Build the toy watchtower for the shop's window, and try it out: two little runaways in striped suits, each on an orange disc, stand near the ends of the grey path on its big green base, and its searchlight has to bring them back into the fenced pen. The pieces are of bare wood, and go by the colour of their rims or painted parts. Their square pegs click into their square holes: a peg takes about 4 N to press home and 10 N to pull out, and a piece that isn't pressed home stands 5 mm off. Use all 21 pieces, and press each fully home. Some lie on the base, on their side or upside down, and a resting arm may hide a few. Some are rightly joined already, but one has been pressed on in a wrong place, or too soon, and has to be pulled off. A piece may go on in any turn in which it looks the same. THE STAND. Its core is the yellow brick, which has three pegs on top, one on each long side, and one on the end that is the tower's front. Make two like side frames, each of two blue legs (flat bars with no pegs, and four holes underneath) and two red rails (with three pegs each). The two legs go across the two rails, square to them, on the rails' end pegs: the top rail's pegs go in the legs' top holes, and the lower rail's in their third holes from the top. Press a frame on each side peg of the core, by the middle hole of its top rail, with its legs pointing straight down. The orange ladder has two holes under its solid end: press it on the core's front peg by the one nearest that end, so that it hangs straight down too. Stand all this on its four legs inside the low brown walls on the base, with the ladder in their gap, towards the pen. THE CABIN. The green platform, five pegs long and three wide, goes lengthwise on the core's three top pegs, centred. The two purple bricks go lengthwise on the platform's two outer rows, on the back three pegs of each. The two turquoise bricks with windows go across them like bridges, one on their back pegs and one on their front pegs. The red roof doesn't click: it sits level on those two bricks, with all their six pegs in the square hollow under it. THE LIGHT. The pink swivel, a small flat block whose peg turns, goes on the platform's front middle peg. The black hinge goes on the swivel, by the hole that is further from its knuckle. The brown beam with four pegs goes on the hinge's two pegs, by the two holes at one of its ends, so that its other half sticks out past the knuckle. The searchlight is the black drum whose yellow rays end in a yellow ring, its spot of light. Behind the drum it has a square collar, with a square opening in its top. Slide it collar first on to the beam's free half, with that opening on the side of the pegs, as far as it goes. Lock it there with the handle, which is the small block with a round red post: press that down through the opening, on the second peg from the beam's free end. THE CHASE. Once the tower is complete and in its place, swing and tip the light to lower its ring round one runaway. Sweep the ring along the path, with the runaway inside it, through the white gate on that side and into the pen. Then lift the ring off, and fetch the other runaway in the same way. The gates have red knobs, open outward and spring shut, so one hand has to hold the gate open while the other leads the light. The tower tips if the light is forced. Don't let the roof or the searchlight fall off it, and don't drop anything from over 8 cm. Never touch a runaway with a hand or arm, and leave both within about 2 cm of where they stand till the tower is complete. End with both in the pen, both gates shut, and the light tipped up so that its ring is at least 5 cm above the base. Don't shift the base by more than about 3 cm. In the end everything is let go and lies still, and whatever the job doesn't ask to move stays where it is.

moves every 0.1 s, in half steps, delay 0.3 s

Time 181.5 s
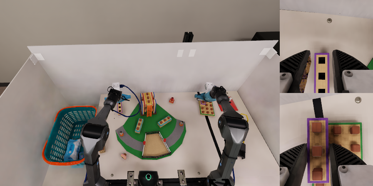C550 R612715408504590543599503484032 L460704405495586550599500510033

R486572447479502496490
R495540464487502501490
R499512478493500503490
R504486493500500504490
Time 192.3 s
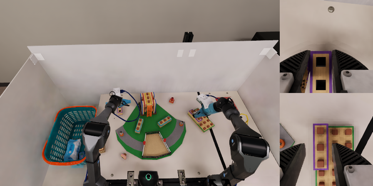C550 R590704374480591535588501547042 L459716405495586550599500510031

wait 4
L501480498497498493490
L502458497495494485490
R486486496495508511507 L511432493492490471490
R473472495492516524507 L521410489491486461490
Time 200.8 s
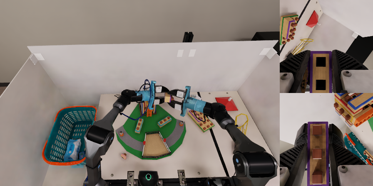C550 R537658375422527557490584446031 L538663383593526526509416553031

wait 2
L500502500500500500519
L500502500500500500519
L483498497500500500516
R499496497 L467494493
R499494497 L446490485
R499496497 L429492481
R521510501506492487490 L443498485
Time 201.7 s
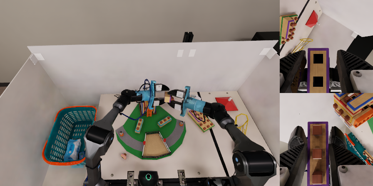C550 R537659376422527557490584446031 L537662382593525526508415553048

R541526502512486474490 L462506488
R556536505518478464490 L471510489
R561544505518476460490 L472512485501502506500
R559546504518474460490 L464530468507512519500
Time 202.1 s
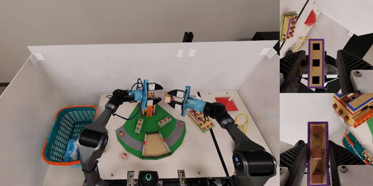C550 R538659376422529556493585447031 L527658381593524528506416553048

R559546504518474460490 L456548453514520530500
R559546504518474460490 L453562440519528538500
R562544503518474460490 L452570434519532541500
R562544503518474460490 L450570433519532541500
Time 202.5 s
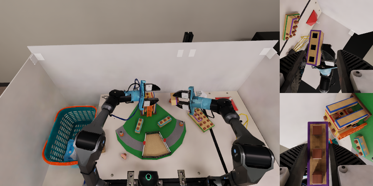C550 R548666377423540549517588456031 L523658378593526526510415552048

R562544503518474460490 L449570435519532541500
R562544503518474460490 L447570434521530542500
R562546506518474460490 L446570435524528541500
R564546507518474460490 L447570434524528541500
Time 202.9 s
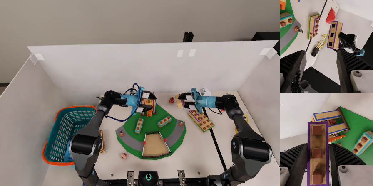C550 R557673378426552543542586469031 L516665368589542515534414539048

R564546507518474460490 L449568435524528541500
R567544506518476460490 L448568437521530542500
R567544506518476460490 L447566438521530542500
R567544506519476458490 L447566438519534541500
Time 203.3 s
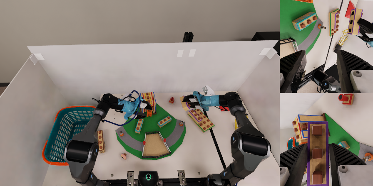C550 R568681379433564538565575487031 L507674357579560508558421519048

R569544510519476458490 L447566434518536539500
R570544513521476459490 L447566434515536540500
R573544515521478459490 L447566434513538539500
R576546515522478457490 L447564434515538540500
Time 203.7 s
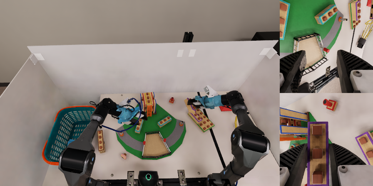C550 R576687379441573535578562503031 L499681348568573505573432503048

R578546516520478456490 L446564435515536540500
R581552513519478458490 L446562440516534538500
R582558512517478461490 L445560444518532539500
R564546507512484470490 L459546465515524528500
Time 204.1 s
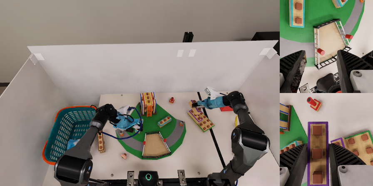C550 R588694380454581537589540523031 L491690336551586499584450481048

R556544505512484470490 L459546465517524530500
R552544504514482466490 L455550460519526531500
R538534503512488474490 L464540470515522526500
R528536504510488476490 L463538472515520526500
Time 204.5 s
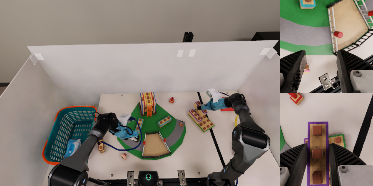C550 R597700382463584539591524535031 L485696328538593499587464467048

R519536503509490478490 L465536473515520526500
R515536502509488478490 L463538472515520526500
R511526502506492483490 L473530483510514518500
R506514501504496490490 L477526488509510515500
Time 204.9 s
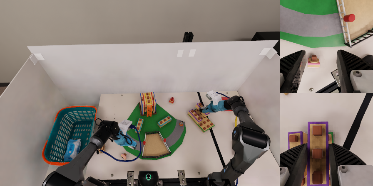C550 R602705382471586542590509543031 L480701322526597502586478454048

R504508500 L480524490510510514500
R504506500 L479524489509510513500
R504504500 L480522490509510513500
R503504499 L484520492507510511500
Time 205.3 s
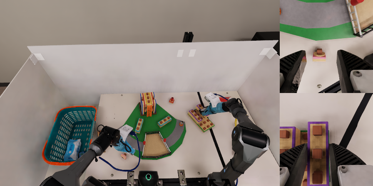C550 R603709382475586544588501547031 L476705317517598506584489446048

R503504499 L485518493507508511500
L484518495507508511500
L483518494507508511500
L486516496506508509500
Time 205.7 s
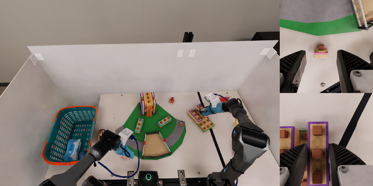C550 R604709382476586544588501547031 L474706315513599508582494443048

L490512501504506505500
L495510504502504504500
L496508507502504504500
L494508506502504504500
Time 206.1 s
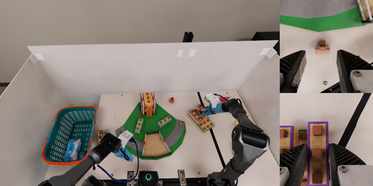C550 R604709382476587544588500547031 L472708313510599509581498441048

L494508506502504504500
L495508504
L496508502
L497506501
L498504499
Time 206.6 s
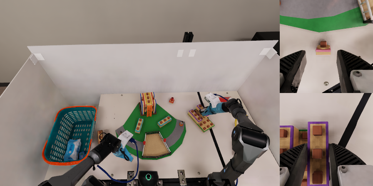C550 R604709382476587544588500547031 L472708314509599511580499441048

hold
hold
hold
R502506501498500499490
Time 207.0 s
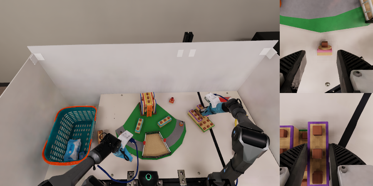C550 R604709382476587544588500547031 L472708314508599511580500440048

R501512503497500498490
R501512503
R502510504
R502504504
R504500505
R502500504
R502500504
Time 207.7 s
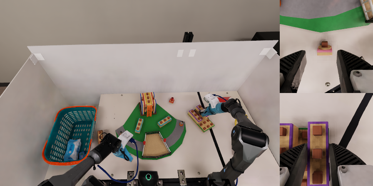C550 R604711382477587543588500548031 L472709314508599511580500440048

R501500506
R501500506
R502498504
R502496504
hold
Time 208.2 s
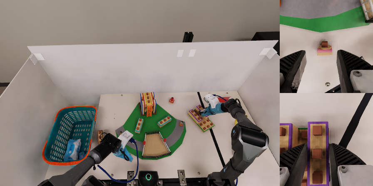C550 R604711382477588542588500547031 L472709314508599511580500440048

hold
hold
hold
hold
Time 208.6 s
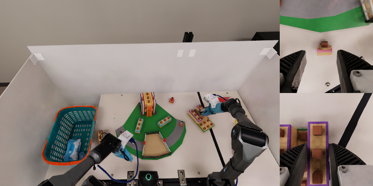C550 R604711383477587543588500547031 L472709314508599511580500440048

R499504497497502501490
R499506497
R498508496
R498510496
R498508496
R497508493
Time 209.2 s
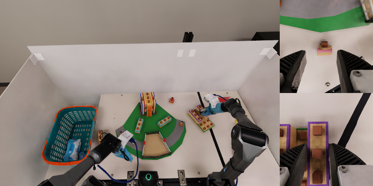C550 R604711383478588542589500546031 L472709314508599511580500440048

R493508493501500503490
R489508491
R496508491
R506506487497500498490
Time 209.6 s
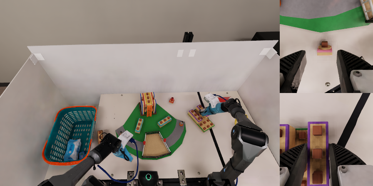C550 R604712383478588543589500546031 L472709314508599511580500440048

R501512491496500500490
R493518493496500502490
R491544478492498505490
R491570461486496508490
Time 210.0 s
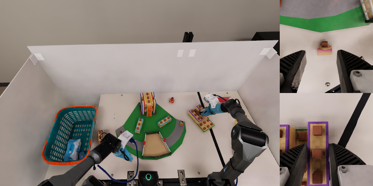C550 R604712383478587544589500546031 L472709314508599511580500440048

R491578454483496508490
R488596440474496512490
R486614428464494513490
R479610435461494506490
R474606439460494501490
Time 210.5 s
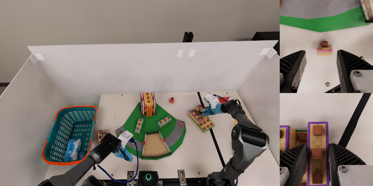C550 R604712383476586545589500546031 L472709314508599511580500440048

R476600437465496499490
R476598433472494499490
R484574450480494502490
R493556462485494502490
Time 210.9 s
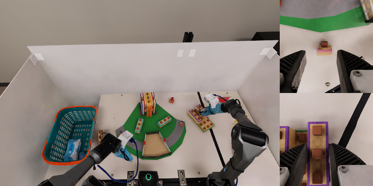C550 R604712383477587544589500545031 L472709314508599511580500440048

R497536479491496504490
R501516494496496502490
R499520490493496503490
R500524488493498503490
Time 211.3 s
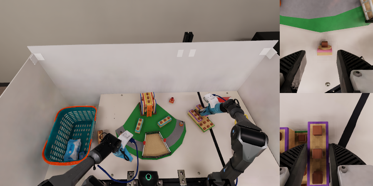C550 R604712384479587545589498545031 L472709314508599511580500440048

R499524487493498503490
R499524487493498503490
R500524486493498503490
R500524486493498503490
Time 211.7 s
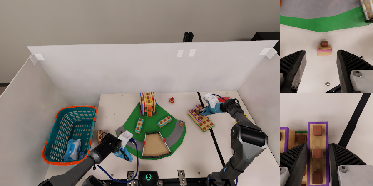C550 R604712384478587545589498546031 L472709314508599511580500440048

R499522487493500503490
R499522487493500503490
R499522487494500501490
R499520487494500501490
R499522487493498500490
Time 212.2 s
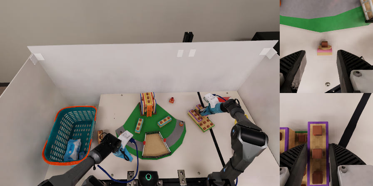C550 R604712384478587545589499546031 L472709314508599511580500440048

R499522487493498500490
R499520487494500501490
R497520489494500501490
R499520487493498500490
R499522487493498500490
R497520489494500501490
R497520489494500501490
R499510490494500501490
R500502488494498501490
R499492490
R500484493
R501476494
R500468496498500499490
R500468500
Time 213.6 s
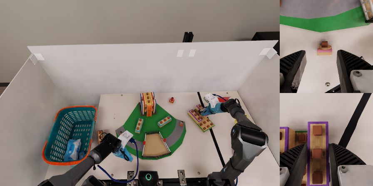C550 R604712384477587543589500547031 L472709314508599511580500440048

R500466507
R499466509507502497490
R501468510508502498490
R499468509508500498490
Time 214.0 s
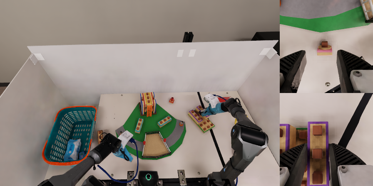C550 R604712382477589540588502547031 L472709314508599511580500440048

R497468508508500498490
R497470508507500500490
R499476509
R499486506
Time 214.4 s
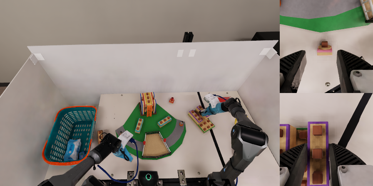C550 R604712382477589540588502547031 L472709314508599511580500440048

R499492506
R500494504
R500496504
R501498503
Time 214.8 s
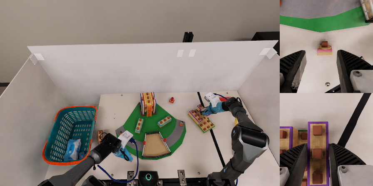C550 R604709382477588541588501547031 L472709314508599511580500440048

hold
hold
R501506498
R500512496
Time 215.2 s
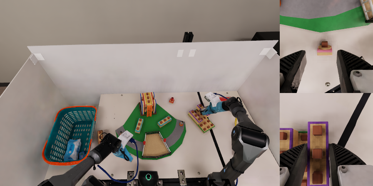C550 R604708383477588542588501547031 L472709314508599511580500440048

R500512496
R502510497
R503510495
R503510495
R503510495
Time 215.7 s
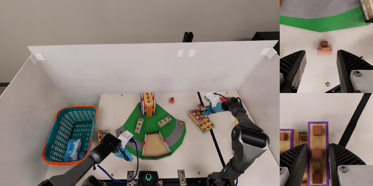C550 R604708383476587543588501547031 L472709314508599511580500440048

R503510495
R502508497
R504506498
R503502499
hold
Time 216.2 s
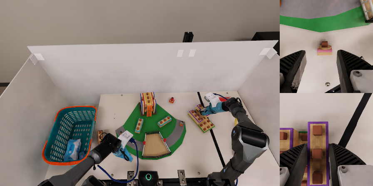C550 R604709382477587542588501547031 L472709314508599511580500440048

hold
R499508497
R501512494500502500490
R501512494
R502508497
hold
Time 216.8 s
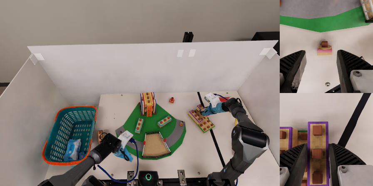C550 R604710382477588543588501547031 L472709314508599511580500440048

hold
hold
hold
R498502499
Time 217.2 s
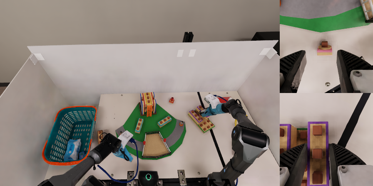C550 R604711381477588543589501546031 L472709314508599511580500440048

R498504499
R498508496
R498512496
R492510497501500503490
R487506494501498503490
R499506490498498499490
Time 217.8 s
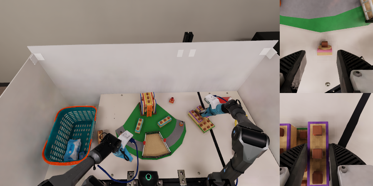C550 R604712381477587543589500546031 L472709314508599511580500440048

R510504488496500495490
R497502493497498501490
R483502501500496504490
R494500499499498502490
